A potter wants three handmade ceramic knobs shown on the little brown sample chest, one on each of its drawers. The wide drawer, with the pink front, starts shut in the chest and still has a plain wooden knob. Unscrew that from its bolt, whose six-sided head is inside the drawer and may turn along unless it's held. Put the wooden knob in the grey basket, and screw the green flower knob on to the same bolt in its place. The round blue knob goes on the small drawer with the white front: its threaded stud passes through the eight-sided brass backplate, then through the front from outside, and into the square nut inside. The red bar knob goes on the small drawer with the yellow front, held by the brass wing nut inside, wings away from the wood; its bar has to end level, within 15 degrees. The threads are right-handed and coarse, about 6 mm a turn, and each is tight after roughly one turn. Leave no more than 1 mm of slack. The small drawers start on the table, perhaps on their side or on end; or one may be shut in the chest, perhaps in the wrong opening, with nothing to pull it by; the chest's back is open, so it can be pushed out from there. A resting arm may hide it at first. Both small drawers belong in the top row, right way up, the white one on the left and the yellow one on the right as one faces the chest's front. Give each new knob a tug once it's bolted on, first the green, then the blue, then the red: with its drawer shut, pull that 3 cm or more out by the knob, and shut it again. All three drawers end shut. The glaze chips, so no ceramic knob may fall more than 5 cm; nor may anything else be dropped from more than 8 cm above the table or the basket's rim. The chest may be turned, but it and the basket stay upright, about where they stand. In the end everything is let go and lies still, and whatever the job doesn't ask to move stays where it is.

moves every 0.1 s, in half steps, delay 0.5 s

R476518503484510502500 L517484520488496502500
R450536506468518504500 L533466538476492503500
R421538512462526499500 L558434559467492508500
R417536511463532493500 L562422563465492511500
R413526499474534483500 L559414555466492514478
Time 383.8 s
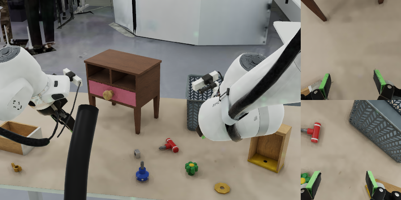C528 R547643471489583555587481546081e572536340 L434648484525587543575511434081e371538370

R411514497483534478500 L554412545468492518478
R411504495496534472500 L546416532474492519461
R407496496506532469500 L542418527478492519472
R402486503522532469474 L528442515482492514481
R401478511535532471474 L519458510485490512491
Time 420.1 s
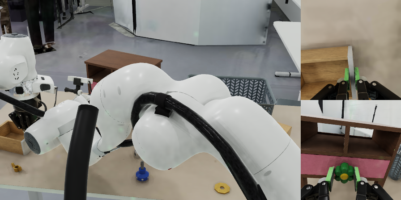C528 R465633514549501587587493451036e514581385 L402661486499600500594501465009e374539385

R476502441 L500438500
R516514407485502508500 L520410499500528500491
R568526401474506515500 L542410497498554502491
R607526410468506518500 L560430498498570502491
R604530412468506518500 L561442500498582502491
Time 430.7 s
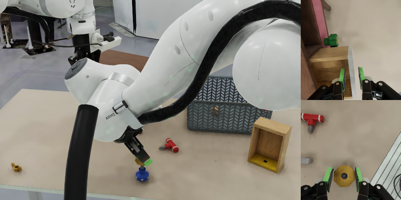C528 R496653448545586522544500410042e549543364 L447618509500600501450501413026e389546402

hold
hold
hold
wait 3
R500506500
R500512500
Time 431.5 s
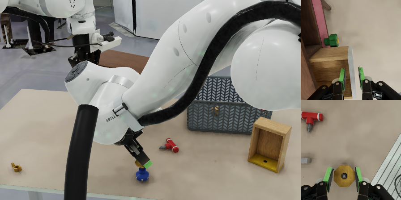C528 R496654448545587522544500410042e549543364 L447618509500600501450501413026e389546402

R500516500
R500514502
R500512500
R500512500
R498508500
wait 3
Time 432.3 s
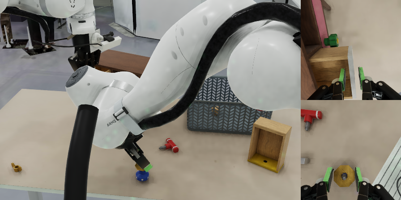C528 R496657448545587522544500410042e548543365 L447618509500600501450501413026e389546402

R500498500500500500517 L500466500
R500498500500500500517 L500432498
R500498500500500500517 L529424462497508478500
R500498500500500498511 L559444428492514455500
R496472497 L572502400479512442500
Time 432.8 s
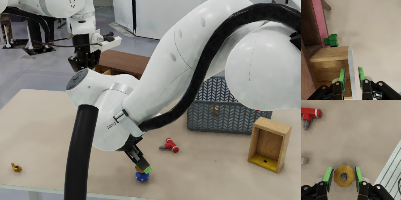C528 R496659448545587522544501410042e547544366 L447618509500600501450501413026e388545401

R489446493 L569542396467510446500
R503428490492482503500 L574578402462506452500
R523434487483464506500 L569580407462500458500
R549464488479450511500 L561582408465496462500
R555490489475440513500 L557586412469494466500
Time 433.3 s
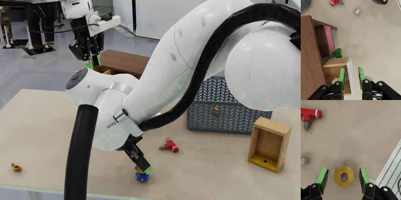C528 R496658448545586523544500410058e548543365 L456604499521598495446508416026e385543396

R559504486475438513500 L557590412476494469500
R555498491475440513500 L560588414480492470500
R553492489475442513500 L551578423487492473500
R553494489475442513500 L544568432493494477500
R553494489477440513500 L532544454498496484500
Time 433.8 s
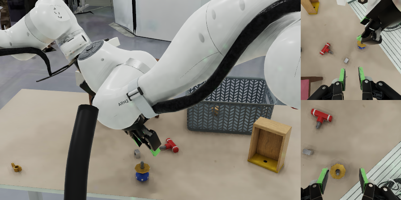C528 R500643446534591524569493428058e559539356 L474623472556574464446500416026e383541393

R551494489477442513500 L522532469498496488500
R543494488479450511500 L509512491499498494500
R537496491481456508500 L500506498
R527496492485464506500
R523496493489472505500
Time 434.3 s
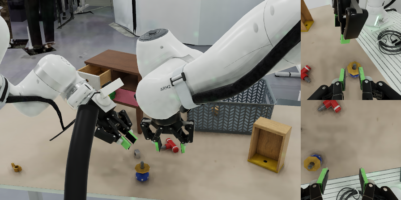C528 R515642444513598516598491480058e574536345 L487644451573553457450499414026e386542394

R511496495495486505500
R501498496
R498502496
hold
hold
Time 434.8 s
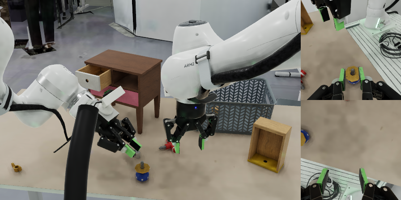C528 R526641442502600502597498524058e580536343 L489647449575550457450500413026e387543395

hold
hold
hold
hold
hold
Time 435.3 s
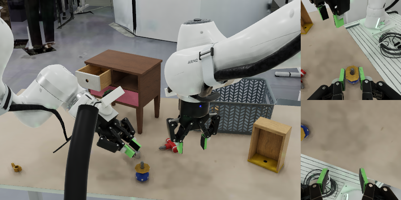C528 R527641442500600500596500527058e581536343 L489647449575550457450500413026e387543395

L509514495
L517528490
L525538489
L525534491
L520524495
L518518496
L510512499500500498474
L506504501500500500474
L504500503500500500477
L502500502500500500487
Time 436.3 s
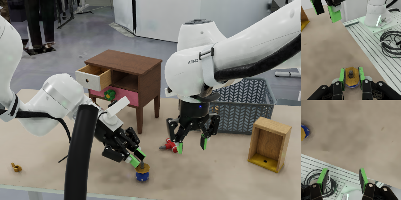C528 R527641442500600500596500527058e581536343 L493654446575551457450500413026e390544397

L502500500500500500489
L502500502500500500489
L502500502500500500489
hold
hold
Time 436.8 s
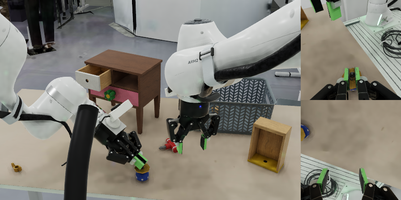C528 R527641442500600500596500527058e581536343 L494656445575551457450500413010e391545398

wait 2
L498468500
L496436502
R500498502494482485500 L463410527484496516490
R499496504490466471500 L430414549470494532490
R484490518486450453500 L408420568465490545490
R479488525483436448500 L411420564466484551490
R469482528477432446500 L418418555469476556490
R464478531474430451500 L415414557469470558490
R456474534470432451500 L410420566467464557490
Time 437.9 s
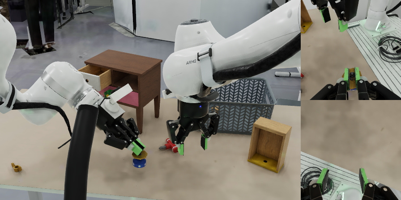C528 R527641441506600498593495536058e579536345 L490643449572553455453490412010e387542394

R452474534468434452500 L414424567464458553490
R444474535462436452500 L417444579455456542490
R440472536460438453500 L420454587446454533490
R434470537457440451500 L431474589444462519490
R430470535457440449500 L448482581448474507490
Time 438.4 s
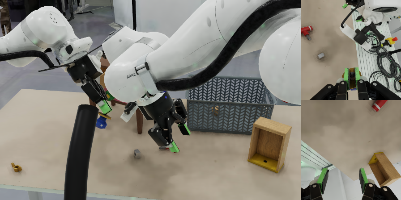C528 R520637447552586499544475586058e556540361 L466621467552569451492447416010e382542396

R422470536457444447500 L471488556460484501490
R420470536455444447500 L479490541472490500490
R414468537455446445500 L494490515488496502490
R412468535457448445500 L502490502
R404468535460450443500 L505494495
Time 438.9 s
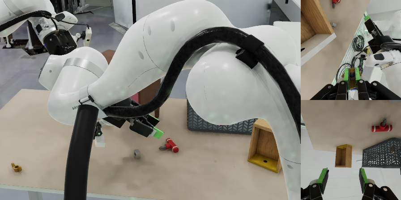C528 R504631455581557514478508597058e533553371 L445610489552561440540421455010e382551414

R400470537462448440500 L502498498
R396468538464448436500
R394468536468448436500
R387468535474448435500
R385470535476448435500
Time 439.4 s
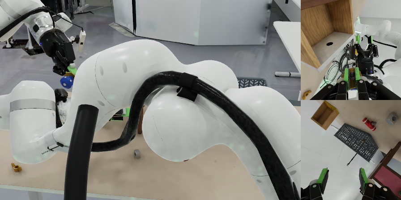C528 R481623464587524543453564560058e516569373 L441609496556550434544415472010e382561427

R399472531484454441500
R413474527490458451500
R438484518493470465500
R457490512497480478500
R481494507499490490500
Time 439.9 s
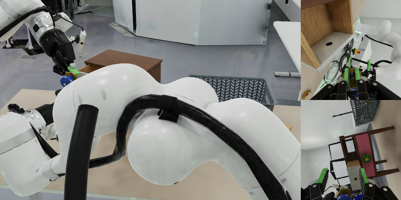C528 R451615472562496579486598516058e510574369 L441609496556550434544415472010e382561427

R494500503
hold
hold
hold
hold
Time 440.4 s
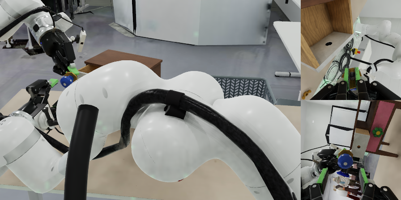C528 R433611477533486593518598508058e511571367 L441609496556550434544415471010e382561427

R507500521505500511500
R515498540511498523500
R517498552508498517495
R512496545505498509495
R506492531502498504493
R505496526
R504498516500500500460
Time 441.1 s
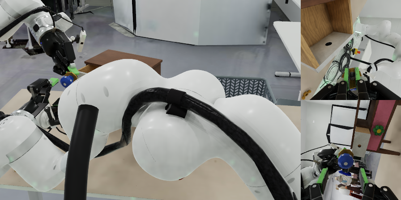C528 R434610480533486593512599511058e512571368 L441609496556550434544415471010e382561427

R501498506500500500460
R496500499500500500460
R498500500500500500461
R498500500500500500462
R498500500500500500462
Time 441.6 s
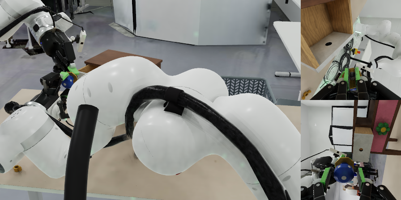C528 R437609489532485593506599514049e513572372 L441609496556550434544415471010e382561427

L500500500500500500519
L500500500500500500519
L500498500500500500519
L500500500500500500510
L491486527
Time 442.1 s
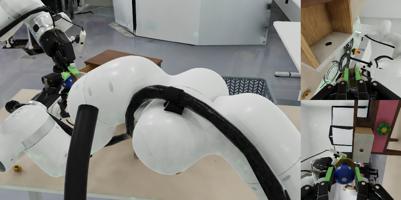C528 R437609490532485593505599514039e513572372 L441609496556550434544415471010e382561427

L485472552
L514450534524508511500
L550438500547516522500
R507514511498508496490 L599454451561528533500
R511528521493514495490 L605492434557536535500
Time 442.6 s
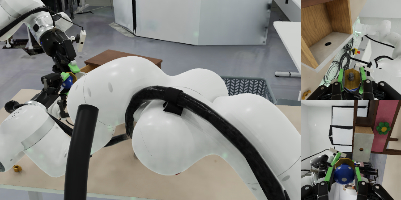C528 R437609490532485593505599514039e513572372 L441608496556551434544415471030e383561427

R510538529493518493490 L599560441542536531510
R508536529493518493490 L594576446538532527510
R509530525493516495490 L576588450531526522510
R507526523493514495490 L569594453531522520500
R504514512498508496490 L560610462526516517500
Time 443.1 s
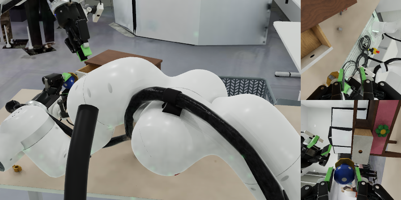C528 R438611491535486592508599512039e512574373 L453595496536579450549438438030e389558422

R499504504 L556618467524512515500
R498498498 L545622472522506513500
R500496498 L540622479524502513500
L530612486520496512500
L523600491517494510500
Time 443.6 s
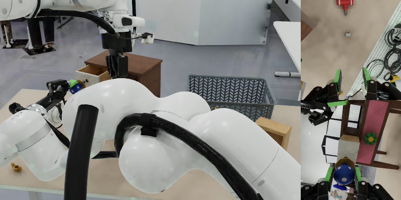C528 R441619498547488587515599505039e507587378 L477617481505596472539473412042e400551406

L512568498513496506500
L508546499508498503500
L502516500
L499504504
L501500504
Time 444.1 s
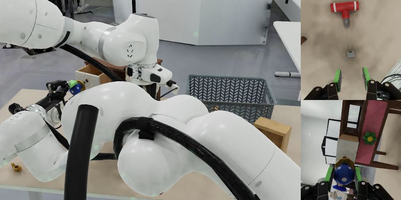C528 R441620498548488587515599505039e506589378 L489648474493599491538495408042e406552401

hold
hold
hold
hold
hold
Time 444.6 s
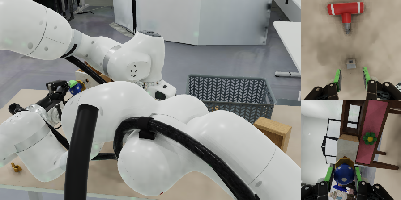C528 R441620498548488587515599505039e506589378 L490657473491599496540500408042e409553402

hold
L500518500
L498536498
L500546500
L500540500
L498528500502500500492
L498524500500500500492
L500514500500500500460
L502506500500500498466
L502500500500500498469
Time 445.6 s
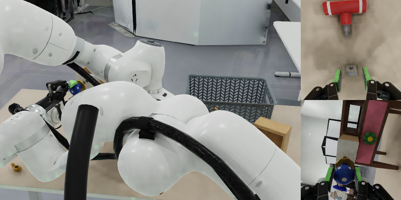C528 R441620498548488587515599505039e506589378 L490664473490599496540500408042e411555403

L500500498500500498478
L500498498500500500478
L500500498500500500478
L498466498
L498432500
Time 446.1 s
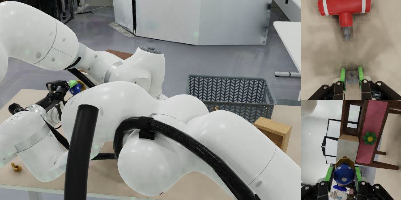C528 R441620498548488587515599505039e506589378 L490668473490599496540500408022e411556404

L485392512500502502490
L473382524503504506490
L459382542505502509490
L455382546505502511490
L452384552505498509490
L451386555505492507490
L443392560507482505490
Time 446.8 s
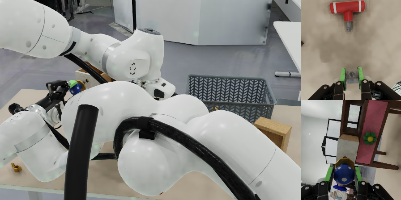C528 R441620498548488587515599505039e506589378 L488652475490599497539501408022e408552401

L442396564507474505490
L433416577504458499490
L426434586501446494490
L428474584495444489490
L436500571490446485490
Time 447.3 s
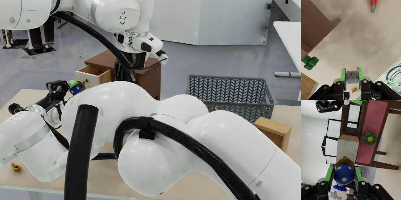C528 R441620498548488587515599505039e506589378 L475620488483599502542509410022e403550402

L460518549492460487490
L474514534495474491490
L495502511498488496490
hold
hold
